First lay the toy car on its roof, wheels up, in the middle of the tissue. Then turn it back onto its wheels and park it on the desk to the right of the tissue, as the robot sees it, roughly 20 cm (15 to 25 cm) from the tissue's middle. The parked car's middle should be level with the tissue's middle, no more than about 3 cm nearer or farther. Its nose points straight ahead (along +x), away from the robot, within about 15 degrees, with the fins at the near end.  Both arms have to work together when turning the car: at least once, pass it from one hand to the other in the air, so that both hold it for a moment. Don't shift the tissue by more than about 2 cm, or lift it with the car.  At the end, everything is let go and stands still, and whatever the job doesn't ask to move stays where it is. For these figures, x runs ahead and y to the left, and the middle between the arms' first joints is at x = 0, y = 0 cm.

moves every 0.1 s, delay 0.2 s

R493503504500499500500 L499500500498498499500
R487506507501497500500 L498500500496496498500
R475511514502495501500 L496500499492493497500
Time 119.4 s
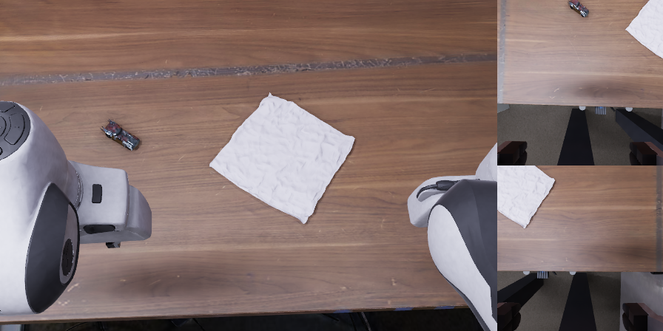C565 R569690320499600500600501505078e574604205 L445691312501600498600499506078e449604198

R464517519502493502500 L494500499488489495500
R460522520501492502500 L494501501487488494500
R458525521500492503500 L494502503486488493500
R457526523500492503500 L494504504485487493500
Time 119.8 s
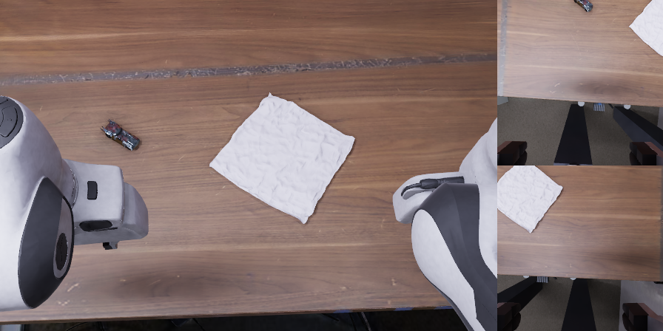C565 R563692323499600504599500511078e574603208 L444690310503600493599497513078e449603199

R456526525500492503500 L494504504484487493500
R467519520499494502500 L496504505487490494500
R466518521499494502500 L496503505487490494500
R464518523499494503500 L496503504486488494500
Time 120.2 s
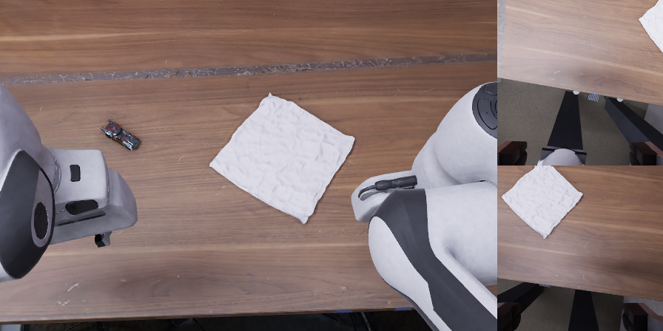C565 R551698328497600506598501519078e574600217 L442690310510598483597494524078e449601205

R458520525500493503500 L495502503485487493500
R467518519499494503500 L496502504488490495500
R465520520499494502500 L496502505488490494500
R464521522500493503500 L496503504487489494500
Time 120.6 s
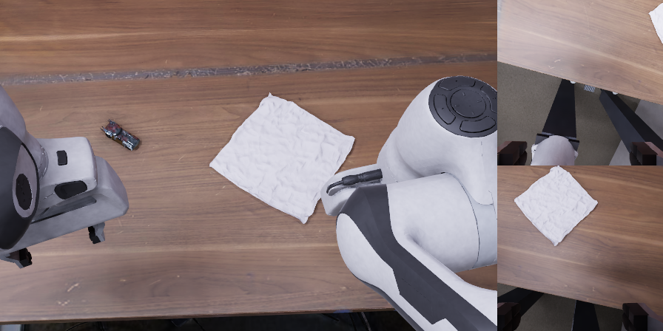C565 R541702333496600508596502526078e572598227 L440690310517595473594492534078e448599212

R458522525501492503500 L496502503485487493500
R466518520500494503500 L496502504488490494500
R465520520499493502500 L495502504487489494500
R464521522500493503500 L496502504486489494500
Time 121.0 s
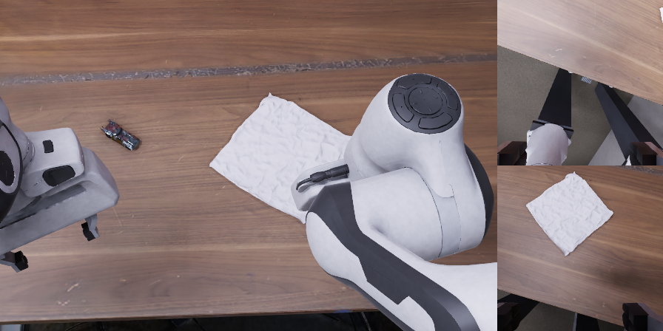C565 R532706338494599510595502532078e569598236 L439690310525591466590492544078e447598218

R459522525500491503500 L495502504485487493500
R467519520500493502500 L496502505488490494500
R465521521500492502500 L496502505488490494500
R464522522500492502500 L496501504487489494500
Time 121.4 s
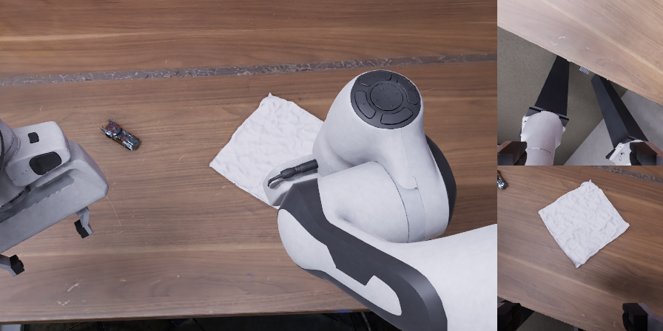C565 R523709342492599512593503538078e567598244 L438690309532586461585492552078e446598222

R459523525501490502500 L496501503485487493500
R468520520500492502500 L496501504488490495500
R467521521500492501500 L495502505488490494500
R465522523501491501500 L496501505487489494500
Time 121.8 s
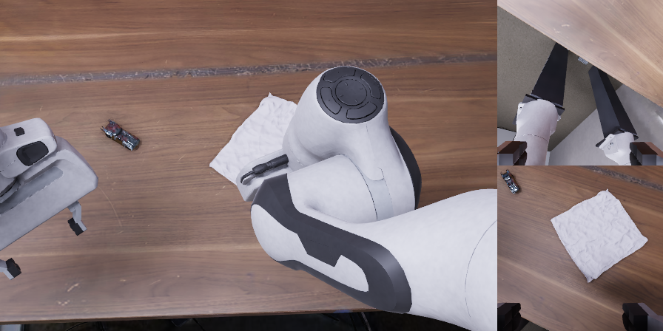C565 R513713347489599513590504544078e563600252 L436690309539580456579494560078e445597228

R460523526502490501500 L496500504485487493500
R468520520501492500500 L496501505488490494500
R467522521501491500500 L495501505488490494500
R465523523502491500500 L495501505487489494500
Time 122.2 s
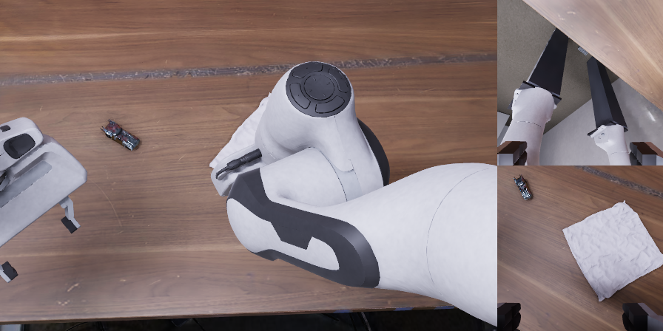C565 R504717351487598513587505550078e559602261 L435689309547574452573497568078e443598233

R460524526503490501500 L495500504485487493500
R468521521502492500500 L496501505488490494500
R467523522502491500500 L495501505488490494500
R465523523502491500500 L495501505488490494500
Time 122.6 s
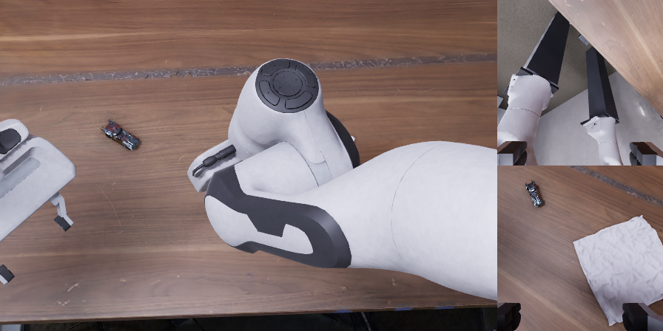C565 R494721356484598515583505556078e555607270 L433689309556566450566501575078e441598238

R460524526503490501500 L495500505486488494500
R468521521502492500500 L496500505489491495500
R466522522502491500500 L497501505491492495500
R464523523502490500500 L498501505492494496500
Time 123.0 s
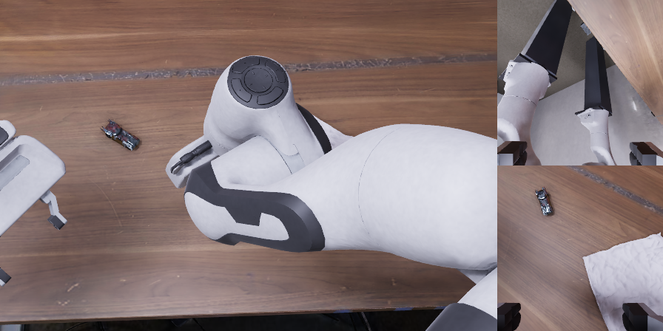C565 R484725361482597516579504561078e551611277 L432689309563559449559506580078e440599242

R459524526503489501500 L498500505492494496500
R468521521503492500500 L499500505494495496500
R466523522503492500500 L499500505495496497500
R464524524503491500500 L499500504496497497500
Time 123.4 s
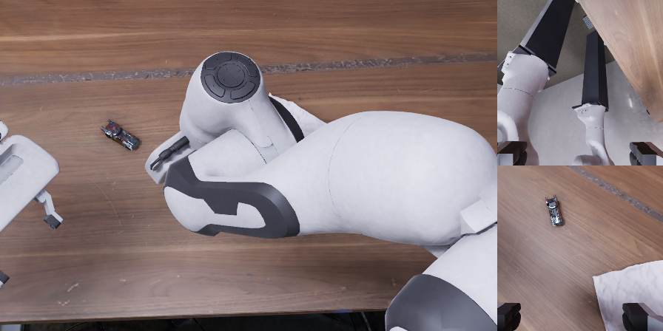C565 R475729366480597516574504567078e546617283 L432690309566556449557508582078e439599244

R460525527503490500500 L500500504496497497500
R468521522503492500500 L500500504497497497500
R467523523503491500500 L500500504497498497500
R465524524503490500500 L499500504497498498500
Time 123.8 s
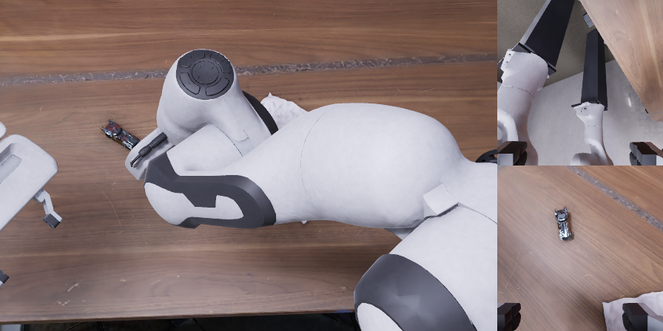C565 R466733370478596517570504571078e543623288 L432689309566556450556508582078e439599244

R460525526503489500500 L499500504497498498500
R468521521502492500500 L499500504497498498500
R466525521502492500500 L499500503497498498500
R467526521502492499500 L500500503497498498500
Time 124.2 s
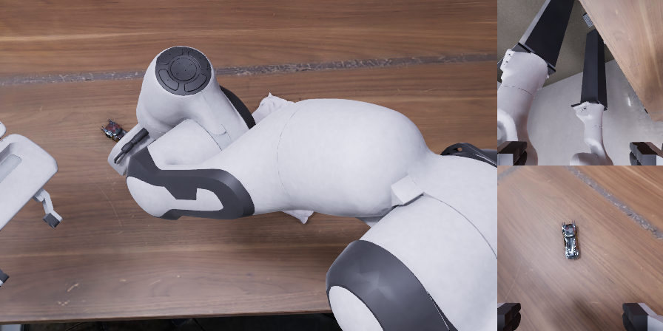C565 R457737375474595518564503576078e538631293 L432689309566556450556508582078e439599244

R467526520502491499500 L500501503497498498500
R473522517502493499500 L500501503497498498500
R479524514501494499500 L500500503497498498500
R485524511501495498500 L500500503498498498500
